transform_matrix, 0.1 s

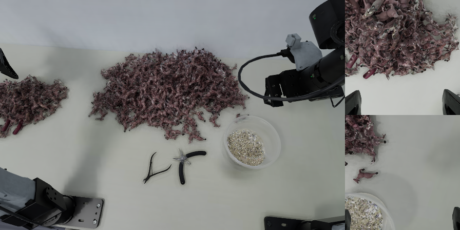R 308 -239 138, 20 4 -98, 23 -97 1, 98. L 302 518 144, -1 -1 -100, 57 -82 1, 78. Camera 60 -1 548, 40 8 -91, 9 -99 -5
right matrix: 0.953 0.230 0.197 0.308 0.226 -0.973 0.041 -0.239 0.201 0.005 -0.980 0.138; gripper: 0.098
left matrix: 0.822 0.570 -0.006 0.302 0.570 -0.822 -0.014 0.518 -0.013 0.008 -1.000 0.144; gripper: 0.078

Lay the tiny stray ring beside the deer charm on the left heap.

right matrix: 0.953 0.230 0.197 0.309 0.227 -0.973 0.041 -0.239 0.201 0.005 -0.980 0.138
left matrix: 0.824 0.566 0.002 0.302 0.566 -0.824 -0.005 0.520 -0.001 0.006 -1.000 0.146
